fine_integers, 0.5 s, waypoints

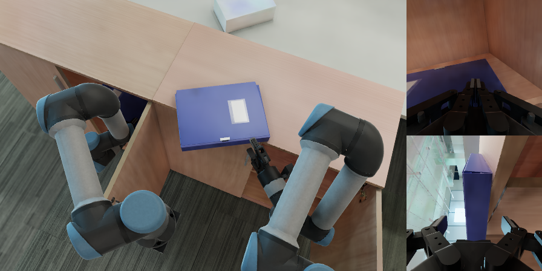R 387 52 24, 66 76 -1, -1 0 -100, 84. L 446 622 -351, 98 -14 -17, -17 -97 -18, 1. Camera -133 15 1213, 37 16 -91, 39 -92 0
38655,5234,2370,-15034,5642,-5550,8437,44612,62183,-35117,-23492,3837,-20050,123

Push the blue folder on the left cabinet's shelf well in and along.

40181,6754,1770,-15000,5592,-5656,8454,44506,61921,-35717,-23585,3693,-20094,6
